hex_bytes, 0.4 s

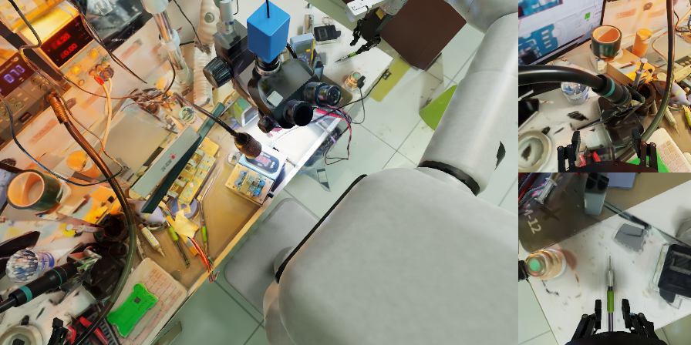R 307 779 622, -31 94 -15, -44 0 90, 27. L -416 614 -153, -37 60 71, 88 -2 48, 70. Camera 824, 0 96 26, 100 0 0

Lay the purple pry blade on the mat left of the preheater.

7D780991E8008008009F9800800800800800800000
